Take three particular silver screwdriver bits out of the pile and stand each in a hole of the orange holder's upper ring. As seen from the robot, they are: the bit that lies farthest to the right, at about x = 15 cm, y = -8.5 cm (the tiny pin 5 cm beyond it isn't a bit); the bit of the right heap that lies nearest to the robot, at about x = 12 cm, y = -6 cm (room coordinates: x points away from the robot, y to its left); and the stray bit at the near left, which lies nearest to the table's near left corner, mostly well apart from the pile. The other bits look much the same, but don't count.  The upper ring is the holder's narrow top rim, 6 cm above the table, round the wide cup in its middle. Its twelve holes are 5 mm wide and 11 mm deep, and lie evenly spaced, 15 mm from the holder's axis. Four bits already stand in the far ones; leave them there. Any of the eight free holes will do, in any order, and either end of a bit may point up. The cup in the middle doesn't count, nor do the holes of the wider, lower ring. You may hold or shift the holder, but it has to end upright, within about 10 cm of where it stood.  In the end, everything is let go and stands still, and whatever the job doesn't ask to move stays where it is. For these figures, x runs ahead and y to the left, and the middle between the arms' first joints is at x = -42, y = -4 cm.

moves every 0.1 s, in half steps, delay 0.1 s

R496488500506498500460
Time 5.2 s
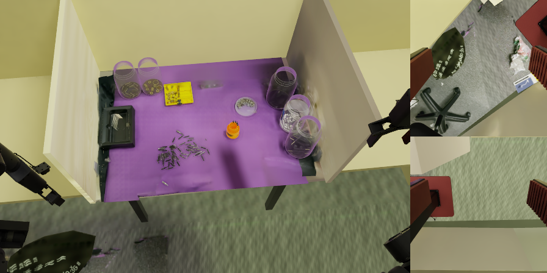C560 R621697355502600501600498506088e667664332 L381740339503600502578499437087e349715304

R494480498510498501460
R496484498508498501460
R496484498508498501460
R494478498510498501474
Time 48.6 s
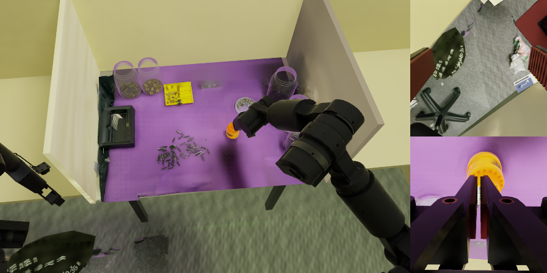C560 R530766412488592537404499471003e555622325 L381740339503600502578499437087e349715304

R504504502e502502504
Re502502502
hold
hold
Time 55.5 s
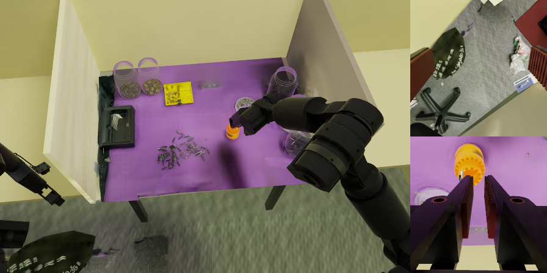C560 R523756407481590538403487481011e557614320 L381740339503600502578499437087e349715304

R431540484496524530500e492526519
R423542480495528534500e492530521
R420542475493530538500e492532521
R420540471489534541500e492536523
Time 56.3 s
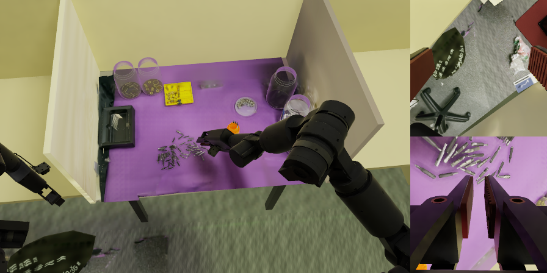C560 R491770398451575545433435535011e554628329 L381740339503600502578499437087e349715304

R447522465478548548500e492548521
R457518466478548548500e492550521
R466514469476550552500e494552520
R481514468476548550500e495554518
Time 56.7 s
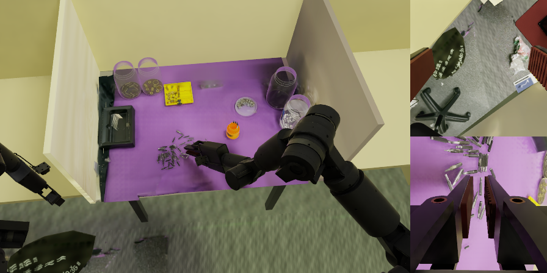C560 R481773392442562553481427565011e552638333 L381740339503600502578499437087e349715304

R492510471476548548500e495552516
R502506474476548546500e497552514
R512504475478548546500e497552514
R522504474478546546500e497552512
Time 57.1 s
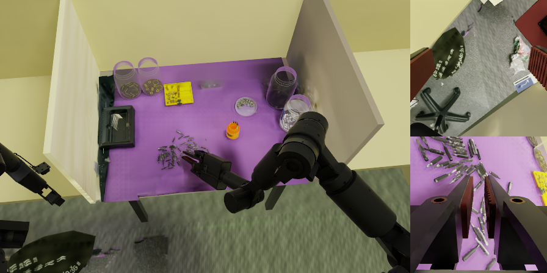C560 R481773387443551565533442575011e551648336 L381740339503600502578499437087e349715304

R530504474480544543500e499548510
R536500477483542539500e499546508
R540500477483540537500e500542506
R542500479485536535500e500540504
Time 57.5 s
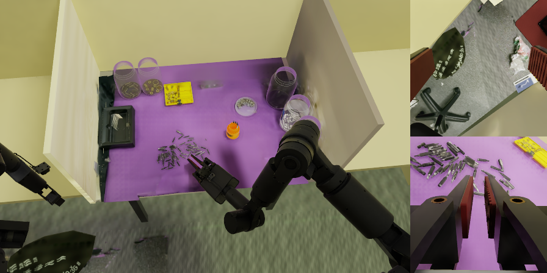C560 R488773383451544575571470564011e551658338 L381740339503600502578499437087e349715304

R542498479489534531500e500538502
R542496479492530527500e500534502
R538498481492526523500e502528502
R533498485493520517500e502522502
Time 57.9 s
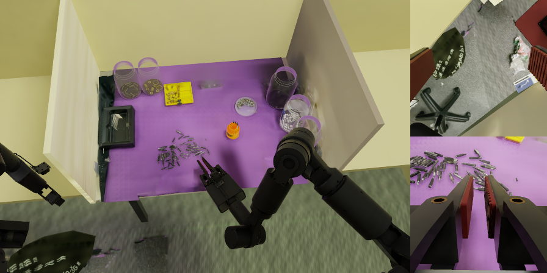C560 R497772379460540583588492546011e551665339 L381740339503600502578499437087e349715304

R527498486495516516500e502516500
R519498490497512512500e500516500
R511500493498506506500e500510500
R504500498e500502500
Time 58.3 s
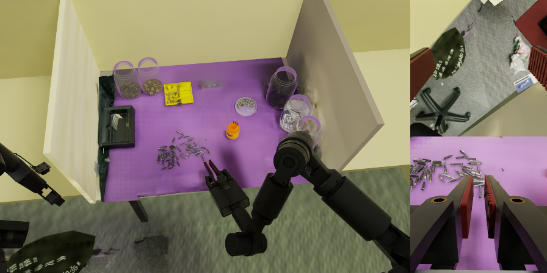C560 R501771377464539585592501539011e551668339 L381740339503600502578499437087e349715304

hold
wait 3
R490520521e500512500
R475552564e506530502
R476554576e510534503
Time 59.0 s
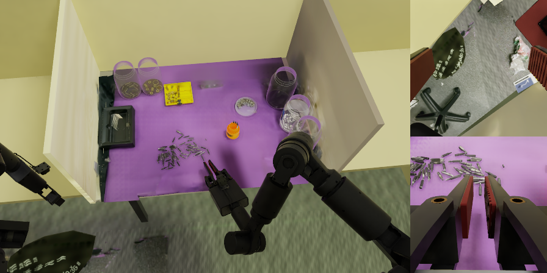C560 R498776383464540584592502538011e552670339 L381740339503600502578499437087e349715304

R491526541e504520500
R499506510
hold
hold
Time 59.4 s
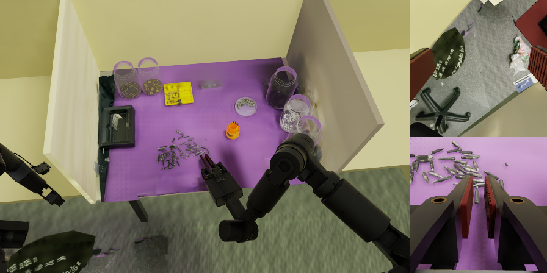C560 R497780388464539585592502538011e553673339 L381740339503600502578499437087e349715304

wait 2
R498504502e498506498
R493512507e498514498
R493516507e500516498
R498508504e500510498
hold
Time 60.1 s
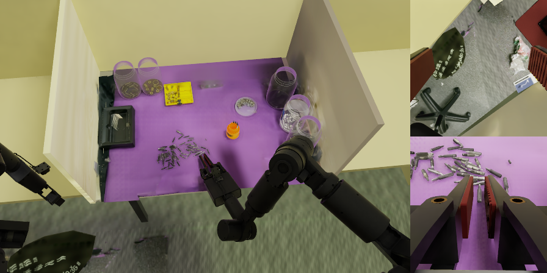C560 R496781389464539585592501538011e553674339 L381740339503600502578499437087e349715304

hold
hold
hold
R500502500500500500495
R500502500500500500495
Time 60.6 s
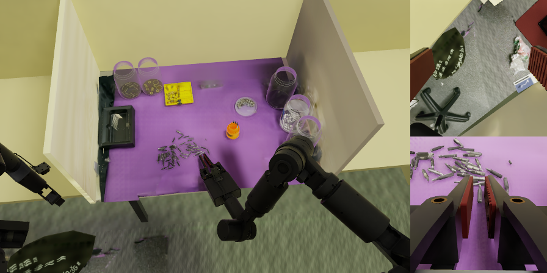C560 R496781389464539585592501538009e553674339 L381740339503600502578499437087e349715304

R500502500500500500495
hold
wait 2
R500492498
R500484496
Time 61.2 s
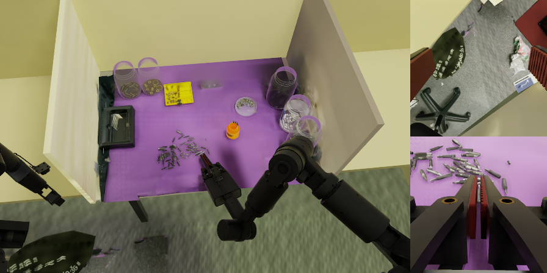C560 R496781389464539585592501538003e552673339 L381740339503600502578499437087e349715304

R500476498505494484500
R500470500512488471500
R498480502509492485500
R498482502507492483500
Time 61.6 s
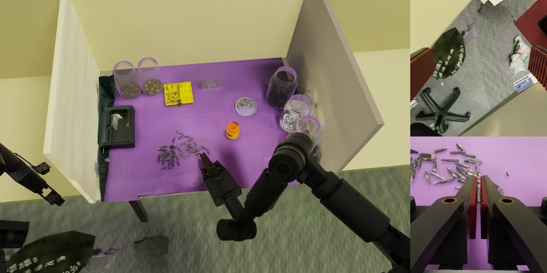C560 R496777389465539585590488543003e550668337 L381740339503600502578499437087e349715304

R502476500512488471500
R500468502515486469500
R498468500513484469500e498468498
R498480500507492483500e513486511
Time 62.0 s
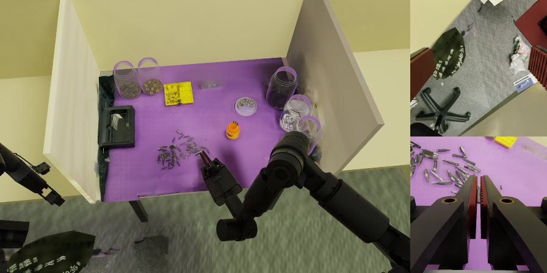C560 R496772389465539585578463550003e547662335 L381740339503600502578499437087e349715304

R500482502507492485500
R500476502512486473500
R498480500507492483500
R500480500507492483500e509488507
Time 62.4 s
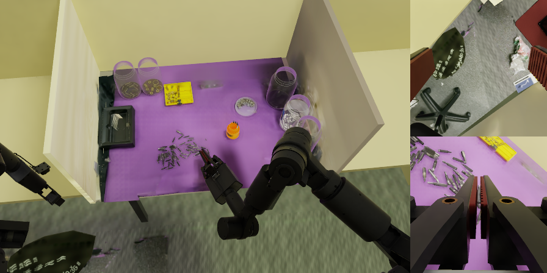C560 R496768389465539585569450552003e547657334 L381740339503600502578499437087e349715304

R500474500512488471500e511482509
R500484502520480453500
R498494502527470438500
R500498500515482463500e489492487
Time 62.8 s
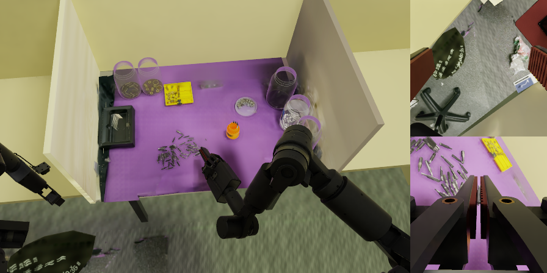C560 R496765389465539585538423551003e546654333 L381740339503600502578499437087e349715304

R498498500503496492500e509502511
hold
hold
hold
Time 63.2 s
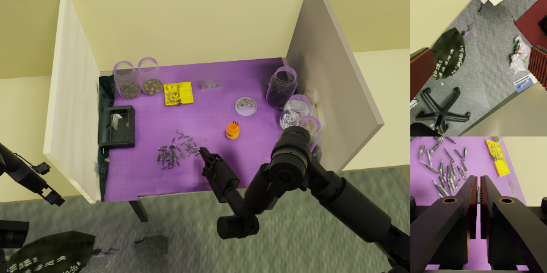C560 R496765389465539585533421551003e545653332 L381740339503600502578499437087e349715304

R498500502e500500500
R490502503500496498500e500498500
R479504506500490494500e500492498
R469506507501484490500e500486498
R463508511499480488500e500482496
R457510512499476484500e500478496
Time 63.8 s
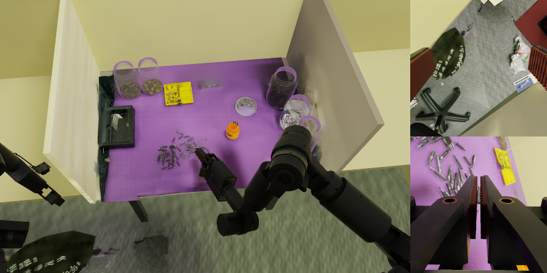C560 R491767389459542581524419554003e545652331 L381740339503600502578499437087e349715304

R453508514502472480500e500476494
R453508514502470478500e502474494
R455508512504466474500e503472492
R461508513504464472500e503470490
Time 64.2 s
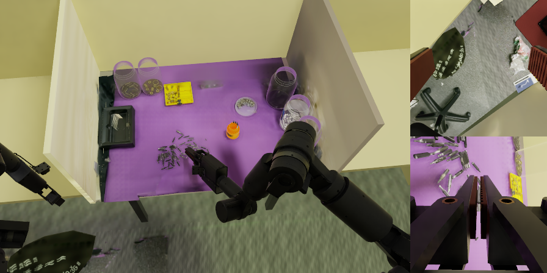C560 R480770391448550570494417555003e545646330 L381740339503600502578499437087e349715304

R469508513505462468500e503466490
R479506512507460464500e503464488
R493504515507460462500e503464486
R507502517507460460500e505464486
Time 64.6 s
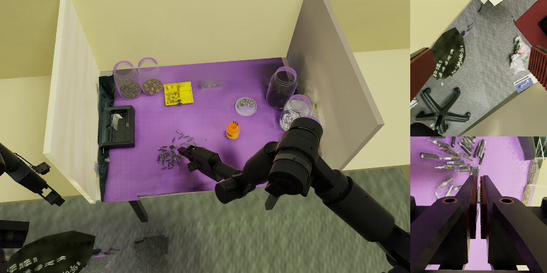C560 R476773393444562555456422544003e546639328 L381740339503600502578499437087e349715304

R522500520509460459500e505464486
R538496523510462457500e505466484
R552492526510462455500e505466482
R564486531508466454500e505466482
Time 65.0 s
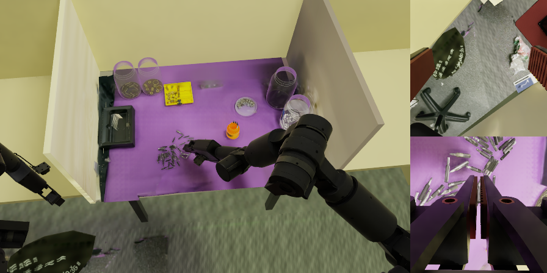C560 R483773397452576544423440521003e547632325 L381740339503600502578499437087e349715304

R577482535508468454500e505468482
R584474533505474458500e505470484
R590470534505474458500e505472484
R590464534505476460500e505474484
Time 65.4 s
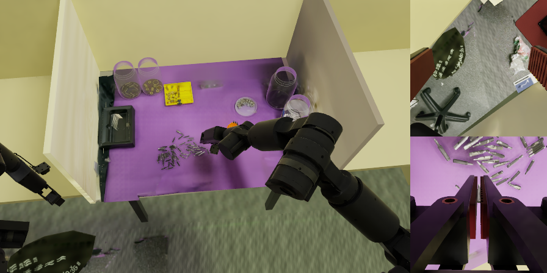C560 R501769403470587539405469498003e548626321 L381740339503600502578499437087e349715304

R586462531503484464500e505478484
R580462527503486468500e503480486
R570464522502488474500e503482488
R557468519502492480500e503486490
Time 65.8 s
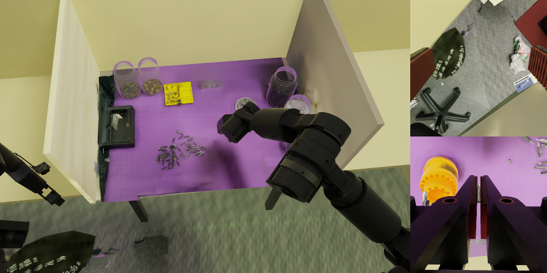C560 R519762408487592538401492486003e549622319 L381740339503600502578499437087e349715304

R541474513501494484500e502490494
R523484508501498490500e502494496
R508494505e500498498
hold
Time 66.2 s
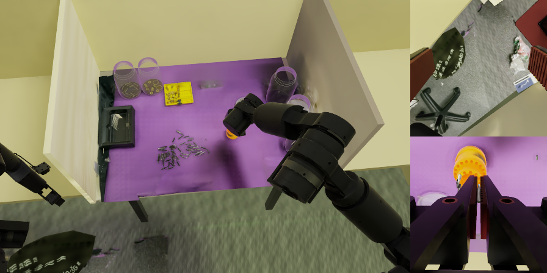C560 R524758410493592538401500483003e549620318 L381740339503600502578499437087e349715304

hold
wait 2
R500510504e500506506
R495528512e495522514
R495532514e493528515
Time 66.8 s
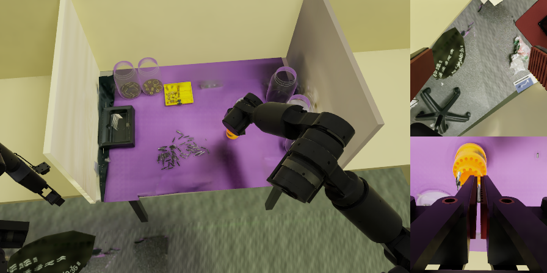C560 R524760411493592538401500483003e549621318 L381740339503600502578499437087e349715304

R499516508e495514508
R500504502
hold
hold
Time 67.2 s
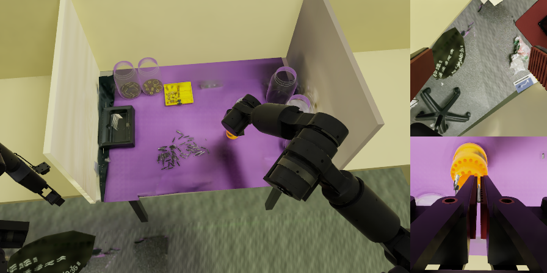C560 R524763412494592538401500484003e548624320 L381740339503600502578499437087e349715304

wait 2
R500504498e498502498
R500510496e490506495
R500512496e489508493
R500506498e494504496
hold
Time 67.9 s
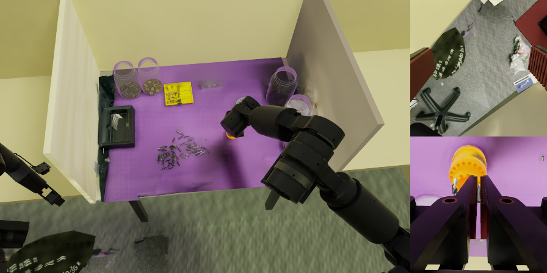C560 R523764412493592538401500484003e547625319 L381740339503600502578499437087e349715304

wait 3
R500504500e500502502
R500514500e498508504
R500516502e496512504
R500508500e496506500
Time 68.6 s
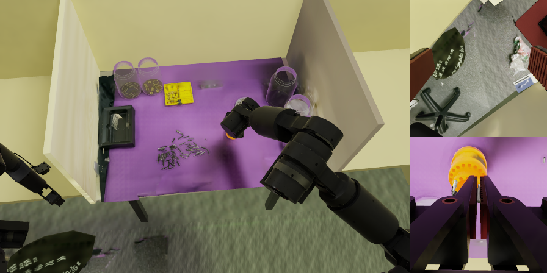C560 R523766412493592538401500484003e547626320 L381740339503600502578499437087e349715304

hold
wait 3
R500502500e500500500
R500504500e498504500
R500504500e496504498
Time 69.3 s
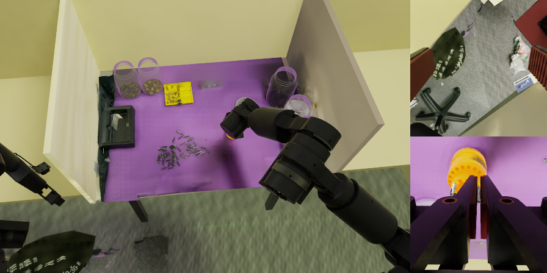C560 R523766412493592538401500484003e546627320 L381740339503600502578499437087e349715304

R502504500e498502500
hold
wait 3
R500500500500500500507
R500500500500500500507
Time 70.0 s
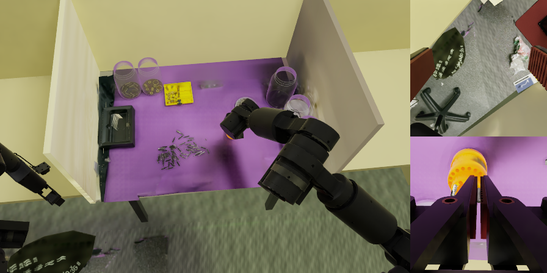C560 R524767412493592538401500484003e546628320 L381740339503600502578499437087e349715304

R500500500500500500506
hold
hold
hold
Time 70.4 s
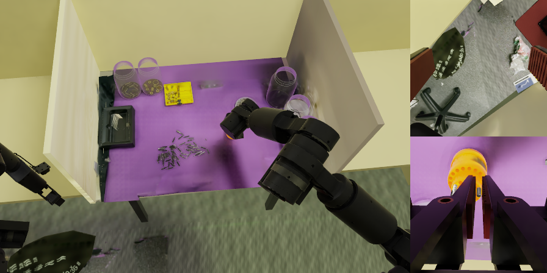C560 R524767412493592538401500484006e546627319 L381740339503600502578499437087e349715304

R500492496
R501484492
R501478490
R501476490
R501476490500500500507e516472497
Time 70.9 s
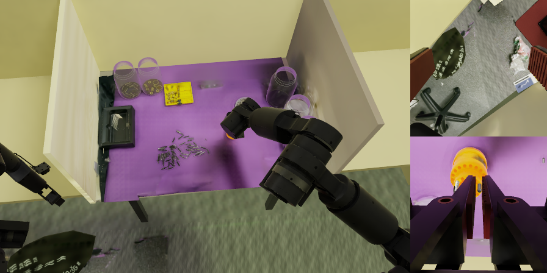C560 R524763410494592538401500484006e547624318 L381740339503600502578499437087e349715304

R501474490500500500507e520470498
R501474490500496500505
R501474490
R500484494
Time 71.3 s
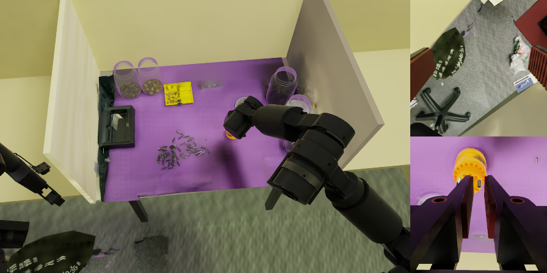C560 R524758408493592538401500483011e549619317 L381740339503600502578499437087e349715304

R500494498
hold
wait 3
R492506495500506506500e502500502
R477518484494518520500e509500511
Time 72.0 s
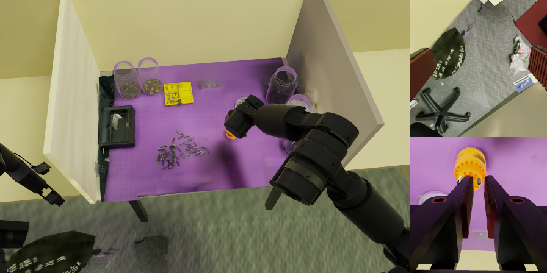C560 R524757408492592538401498485011e550618317 L381740339503600502578499437087e349715304

R460532471489532535500e522498524
R447538463486550551500e533498535
R443536459481562559500e541500542
R451528464479570562500e546502546
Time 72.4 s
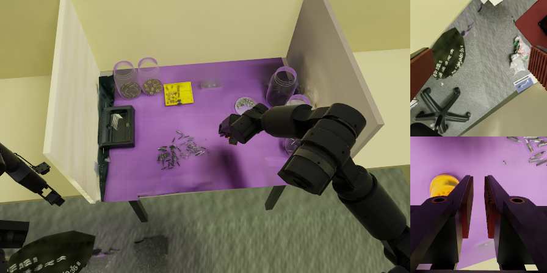C560 R513764401473589535409464522011e556618323 L381740339503600502578499437087e349715304

R462518471479574560500e550504546
R480510478477574556500e549506542
R497502490478574550500e549506540
R509500493483558539500e543506534
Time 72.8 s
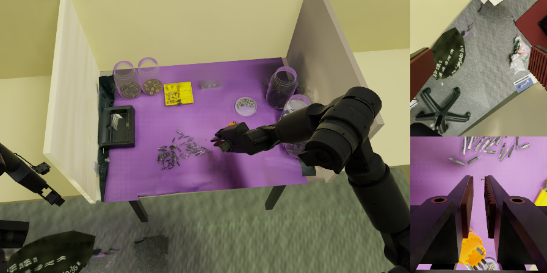C560 R508766397457580542457441568011e565619331 L381740339503600502578499437087e349715304

R514500497485548531500e532506525
R512500497493528515500e519504514
R506500499498510506500e508500505
hold
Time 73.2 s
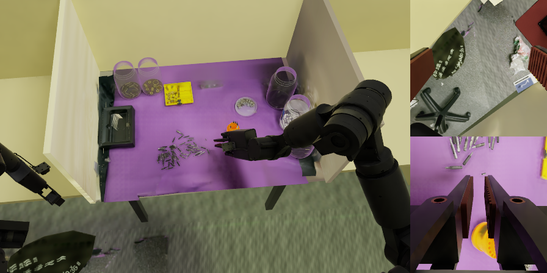C560 R510766396456577547484442580011e570619335 L381740339503600502578499437087e349715304

hold
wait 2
R498502500e496502500
R492504503500508506500e492510501
R484508505499516512500e487520507
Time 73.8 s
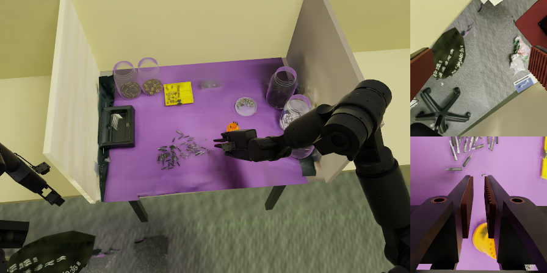C560 R509766397456576548487442581011e569621336 L381740339503600502578499437087e349715304

R476514502501520516500e483532513
R472518502500528522500e481542516
R470520498498532528500e477552516
R470520494497534534500e475558516
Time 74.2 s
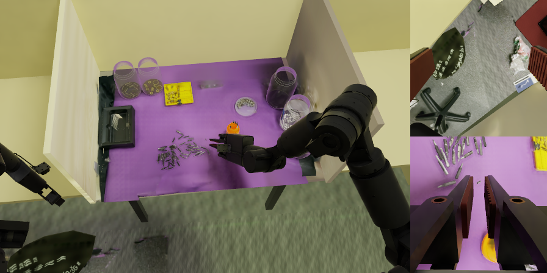C560 R504769398455569557515443581011e566629338 L381740339503600502578499437087e349715304

R475520488497536536500e475566516
R479520482497538538500e475570516
R486516477495540542500e475574512
R494512471494540544500e477574510
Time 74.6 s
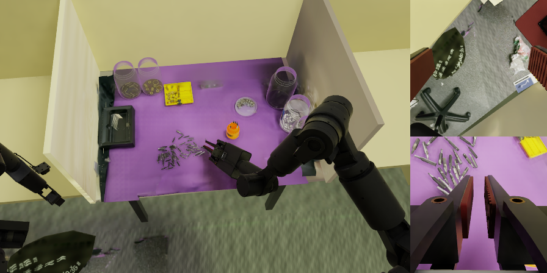C560 R500771396454557569554456572011e561642341 L381740339503600502578499437087e349715304

R503508468495540542500e479574506
R509508465495538542500e482572502
R515504465497534540500e484568501
R519502465497530534500e486562499
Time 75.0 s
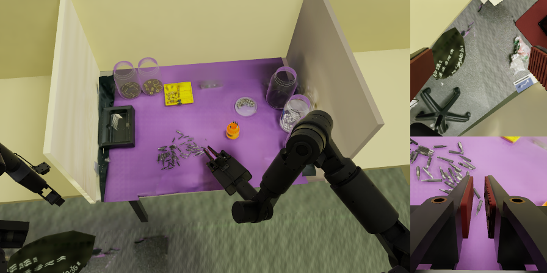C560 R502772390460545580583481552011e558656342 L381740339503600502578499437087e349715304

R521500466496526530500e490552497
R518498471498522526500e492542497
R514500477499516518500e492534495
R509502485499508510500e496518498
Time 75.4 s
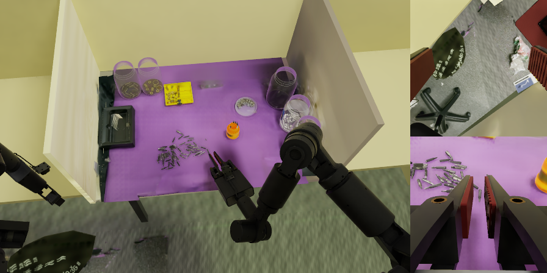C560 R506771385466540585593499538011e556665342 L381740339503600502578499437087e349715304

R502500494e498508500
hold
hold
hold
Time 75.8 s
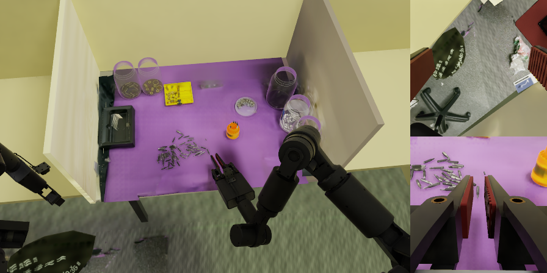C560 R507771384466539586593500536011e556668342 L381740339503600502578499437087e349715304

hold
R490520519e502512500
R473554560e508532503
R474556572e510536503
R491528539e506518502
R499504510
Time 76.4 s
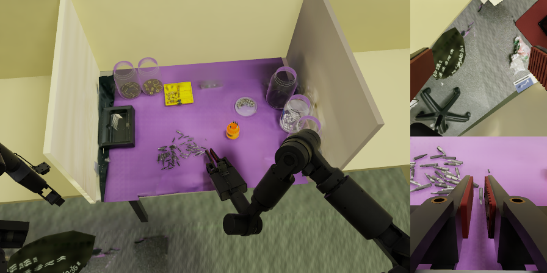C560 R502779395466538586593501536011e556672342 L381740339503600502578499437087e349715304

hold
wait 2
R498506504e500504500
R495514510e500510500
R495516512e500512498
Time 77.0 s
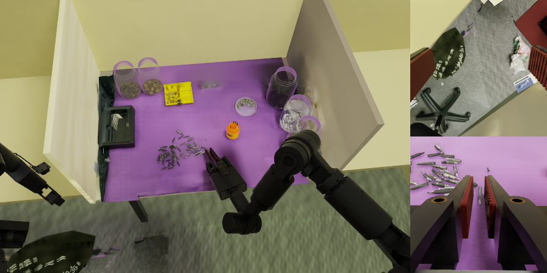C560 R501781395466539586593501536011e557673342 L381740339503600502578499437087e349715304

R500508506e500506500
R500504502
hold
hold
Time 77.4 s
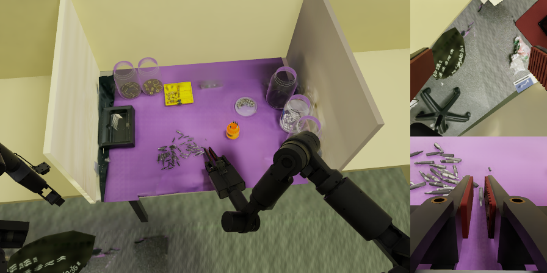C560 R501781396466538586593501537011e557674342 L381740339503600502578499437087e349715304

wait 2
R500502498498500500495
R500502498498500500495
R500502498500500500495
hold
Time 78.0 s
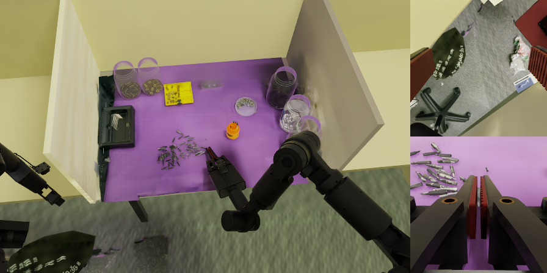C560 R502781397467538586593500536003e557674342 L381740339503600502578499437087e349715304

hold
hold
R500492500
R500482498
R500474498505494486500
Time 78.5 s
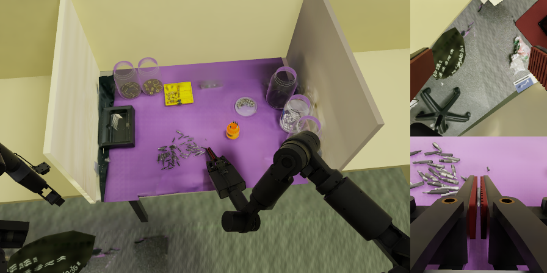C560 R501781396466539586593500537003e556673342 L381740339503600502578499437087e349715304

R500470500512488471500
R500466504515486467500
R498468502513486469500
R500468502513486469500
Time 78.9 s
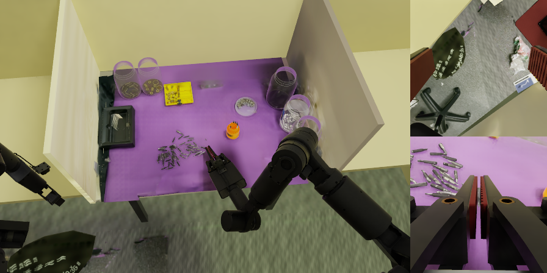C560 R501775396467539586587477544003e552665339 L381740339503600502578499437087e349715304

R500466500513484467500
R498478500520476451500e483474485
R498490502527470436500e479488482
R500498502515484465500
